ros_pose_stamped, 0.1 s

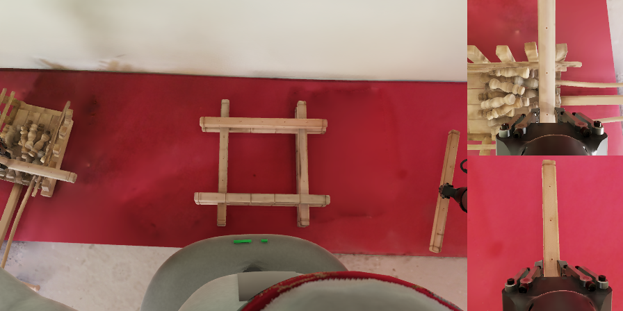R 361 -553 59, 32 -9 -94, -26 -97 0, 20. L 391 656 158, 2 5 -100, -98 19 -1, 22. Camera 114 47 1247, 27 1 -96, 2 -100 0
right_pose: {position: {x: 0.3613, y: -0.5527, z: 0.0593}, orientation: {x: 0.977, y: -0.128, z: 0.168, w: 0.024}}
right_gripper: {position: 0.0200}
left_pose: {position: {x: 0.3910, y: 0.6564, z: 0.1581}, orientation: {x: -0.637, y: 0.770, z: 0.015, w: 0.023}}
left_gripper: {position: 0.0217}

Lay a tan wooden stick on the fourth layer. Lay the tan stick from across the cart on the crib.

right_pose: {position: {x: 0.3648, y: -0.5522, z: 0.0936}, orientation: {x: 0.976, y: -0.129, z: 0.172, w: 0.022}}
right_gripper: {position: 0.0003}
left_pose: {position: {x: 0.3897, y: 0.6562, z: 0.1801}, orientation: {x: -0.638, y: 0.770, z: 0.016, w: 0.022}}
left_gripper: {position: 0.0000}
